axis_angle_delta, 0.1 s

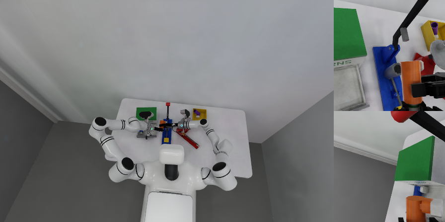R 400 82 176, 10 90 -43, 22 -45 -87, 45. L 366 93 166, 27 -45 -85, -18 -89 42, 21. Camera -170 18 1379, 51 3 -86, 6 -100 0

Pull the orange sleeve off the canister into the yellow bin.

right position: 0.1 0.6 -0.2; gripper: 1.8
left position: 0.0 0.0 0.0; rotation: 0.23 0.65 -0.73 0.1; gripper: 0.9
